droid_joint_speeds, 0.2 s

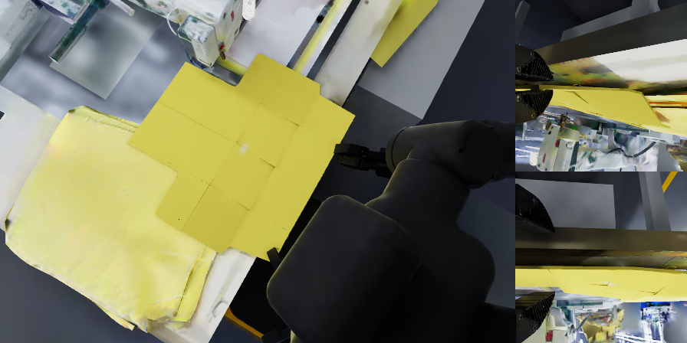R joints 62 -35 8 -93 65 0 -49, 99 -320 41, 92 20 -34, 34 2 94, 68. L joints 49 17 -31 -99 88 -7 -29, 121 7 49, 82 -49 -30, 35 0 94, 10. Camera 161 22 1145, 10 -17 -98, -87 -50 0

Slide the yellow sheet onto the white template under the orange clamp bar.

[0.04, 0.46, 0.21, -0.32, 0.24, 0.50, 0.25, 0.35, 0.00, 0.00, 0.00, 0.00, 0.00, 0.00, 0.00, 1.00]
